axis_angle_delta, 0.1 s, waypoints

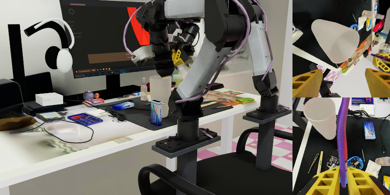R 334 -47 183, -7 66 -75, 99 14 2, 10. L 219 120 197, 41 -50 -76, 71 -35 61, 65. Camera -611 876 366, 75 -61 -24, -63 -77 0

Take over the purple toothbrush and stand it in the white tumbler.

right position: 0.1 0.0 0.0; rotation: 0.06 -0.99 -0.14 0.5; gripper: 0.0
left position: 3.3 -2.2 3.7; rotation: 0.42 -0.91 -0.07 23.2; gripper: 5.9
